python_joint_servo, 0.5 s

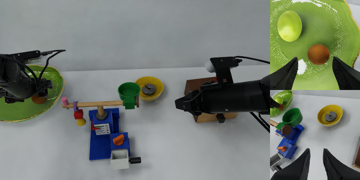R joints 16 95 -50 80 30 -73, 363 -93 122, 49 59 -64, 49 -80 -35, 22. L joints 6 114 -73 6 26 -15, 470 327 56, 46 9 -88, 21 -98 1, 59. Camera 8 25 540, 69 0 -72, -3 -100 -3
right.servo_j([0.282, 1.651, -0.867, 1.402, 0.515, -1.275])
right.gripper.move(0.022)
left.servo_j([0.098, 1.982, -1.279, 0.098, 0.454, -0.254])
left.gripper.move(0.059)

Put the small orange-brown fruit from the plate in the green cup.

right.gripper.move(0.024)
left.servo_j([0.086, 2.051, -1.320, 0.171, 0.417, -0.354])
